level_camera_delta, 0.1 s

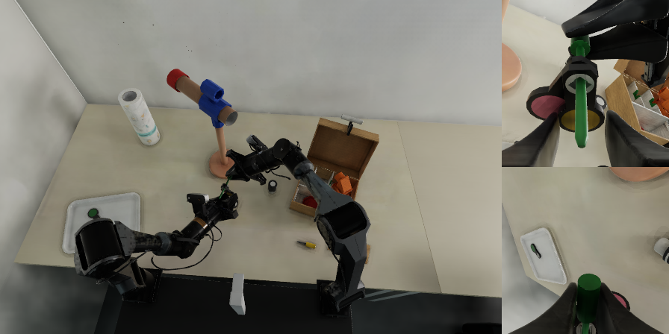R -56 832 430, -72 69 3, 66 70 -26, 15. L -64 867 364, 56 32 77, 77 -55 -33, 35. Camera 1021, 1 88 48, 100 -1 0

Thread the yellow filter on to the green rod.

R500500500500500500485 L501499500501501500516
